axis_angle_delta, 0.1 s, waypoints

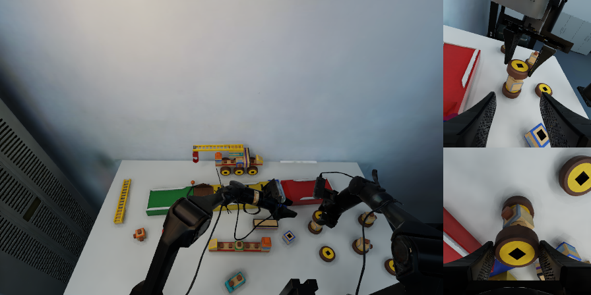R 291 -272 97, 9 25 -96, -91 42 2, 51. L 306 -159 125, -10 -94 -34, -96 0 28, 52. Camera -112 80 872, 70 2 -72, 1 -100 -1

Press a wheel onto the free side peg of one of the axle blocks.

right position: -0.3 -0.4 -0.4; rotation: -0.03 -0.99 0.14 0.7; gripper: 0.9
left position: 0.0 0.0 0.0; rotation: -0.44 -0.82 -0.36 0.3; gripper: 5.4
